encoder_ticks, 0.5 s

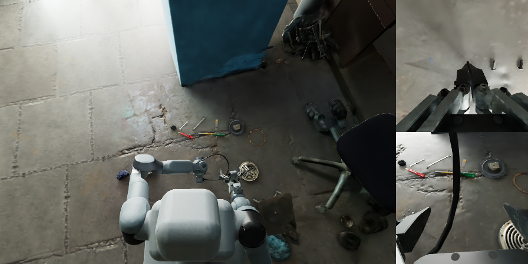R joints -115 72 28 122 11 -13 3, 296 -216 228, 80 11 -59, 14 -99 2, 101. L joints 15 -78 78 -76 45 -5 60, 284 -26 16, 0 1 -100, 0 100 1, 3. Camera 77 -24 1554, 33 0 -94, 0 -100 0
741,2870,2363,3440,2177,1897,2087,101,2224,1158,2936,1186,2562,1987,2730,3

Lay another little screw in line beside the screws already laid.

741,2870,2363,3440,2177,1897,2087,101,2228,1153,2936,1201,2566,1984,2722,0
